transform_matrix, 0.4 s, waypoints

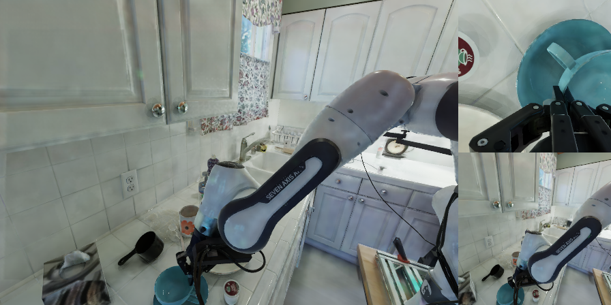R 624 248 75, 18 24 -96, 64 71 29, 4. Camera 392 540 579, 40 -85 -33, -90 -44 4
matrix: -0.752 0.635 0.175 0.624 0.659 0.714 0.238 0.248 0.026 0.295 -0.955 0.075; gripper: 0.004

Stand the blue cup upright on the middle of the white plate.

matrix: -0.744 0.647 0.167 0.618 0.668 0.721 0.183 0.239 -0.002 0.248 -0.969 0.110; gripper: 0.000
